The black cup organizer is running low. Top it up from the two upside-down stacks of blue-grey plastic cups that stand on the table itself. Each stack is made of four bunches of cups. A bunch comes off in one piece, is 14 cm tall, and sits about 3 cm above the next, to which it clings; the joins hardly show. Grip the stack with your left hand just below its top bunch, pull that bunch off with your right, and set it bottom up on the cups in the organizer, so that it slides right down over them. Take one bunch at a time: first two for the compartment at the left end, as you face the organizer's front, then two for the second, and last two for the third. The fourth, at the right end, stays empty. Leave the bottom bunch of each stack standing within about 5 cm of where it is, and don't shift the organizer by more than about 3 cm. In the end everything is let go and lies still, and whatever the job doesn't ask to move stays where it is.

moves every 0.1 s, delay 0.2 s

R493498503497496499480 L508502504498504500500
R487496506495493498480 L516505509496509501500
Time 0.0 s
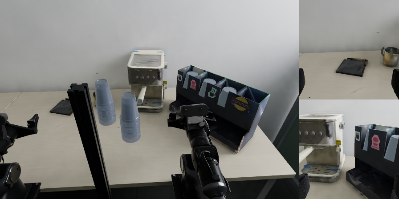C534 R535609394497504600600500503100 L381611385491505599599507509099

R471490512489485496489 L535510517493518501500
R459483517486480495500 L550513522490525500500
R444478521483475494500 L564515524489529500500
R435479524481474493500 L571515524490530500500
R428482523480475492500 L575514522491528500500
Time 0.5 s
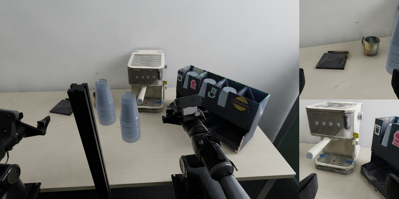C534 R525607398480519596598498521080 L393616390512517598599508486099

R426484522480477492500 L577513520493526500500
R428486519481480492500 L576516518494522500500
R431487516483482491500 L577519515495521500500
R444490510487486493500 L579521512496520500500
R458493507490490495500 L578523510495518499500
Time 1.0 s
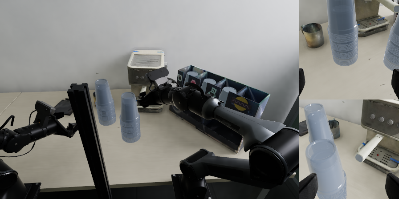C534 R496600407454548575585499553080 L424626398548534581585505448099

R477498503494495497500 L576523508496516499500
R489498501498497499500 L574523507496515499500
R496498500 L559517506498511499500
R498497501 L545512505498508499500
R498498501 L526506503499505498500
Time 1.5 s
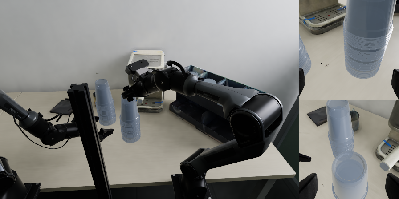C534 R483599409450559563578501562080 L454638402564542565570502429099

R498497502 L513502501
R499498501 L506500499
R499498501 L504498500
L503498501
L503498501
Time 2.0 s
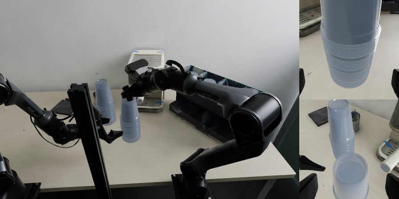C534 R483599409449559563578500563080 L462640403568543560566500425099

L503498501
L502499501
hold
hold
hold
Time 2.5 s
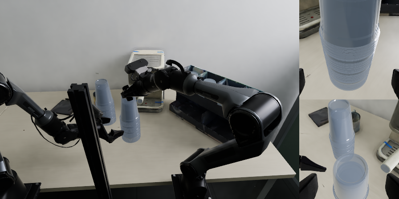C534 R483599409449559563578500563080 L462640404568542560566500425099

R498503503 L504503503501500500500
R496506505 L509505506502500499500
R491512510 L518510514503500497500
R488516515 L524513519504499496500
R488519515 L524513521504499496500
R490521512 L522511520504499496500
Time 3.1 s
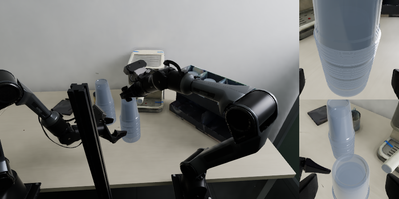C534 R481601411449560562578500563080 L467643406569539560566500425099

R492522509 L518510518504499497500
R493521507 L516509517504499497500
R494519505 L514508514503499498500
R495516504 L512506513503499498500
R497511502 L507503508
